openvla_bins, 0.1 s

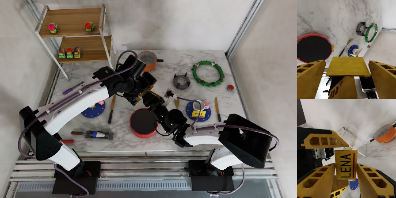R -1 -28 729, -51 -79 34, 44 10 89, 43. L -11 -36 730, 44 10 89, 64 -73 -23, 88. Camera 850, 1 -50 -86

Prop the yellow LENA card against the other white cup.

128 128 128 128 128 128 100 129 127 127 128 128 128 225
